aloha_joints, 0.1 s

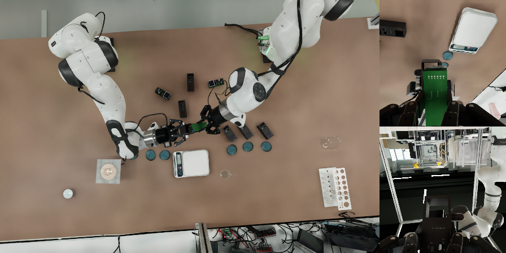R joints 35 37 -12 -116 118 78 30, 459 -25 268, -14 95 30, -99 -14 1, 41. L joints -77 3 30 -123 -40 157 -118, 456 26 331, 23 -58 -78, 96 26 9, 35. Camera 584 -39 1525, -11 1 -99, 7 100 0
[-1.348, 0.060, 0.516, -2.150, -0.704, 2.742, -2.057, 0.39, 0.605, 0.643, -0.205, -2.032, 2.056, 1.353, 0.525, 0.47]

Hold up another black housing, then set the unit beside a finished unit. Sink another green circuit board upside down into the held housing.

[-1.354, 0.051, 0.509, -2.170, -0.742, 2.772, -2.001, 0.00, 0.605, 0.643, -0.205, -2.031, 2.056, 1.353, 0.525, 0.01]
